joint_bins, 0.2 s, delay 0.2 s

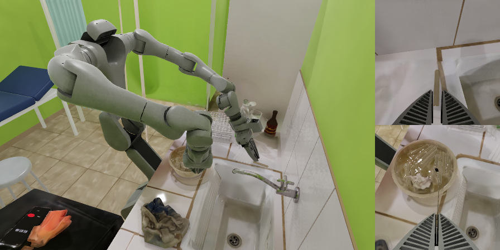R joints 25 -52 -132 -76 41 9 70, 516 -229 144, -12 38 -91, 96 29 -1, 2. L joints 16 16 77 -54 -102 42 40, 743 50 39, 54 -8 -84, -14 -99 0, 15. Camera 684 -806 777, -28 78 -56, 94 34 0

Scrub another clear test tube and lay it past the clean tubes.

128 128 128 128 128 128 128 0 129 148 129 95 132 137 118 30
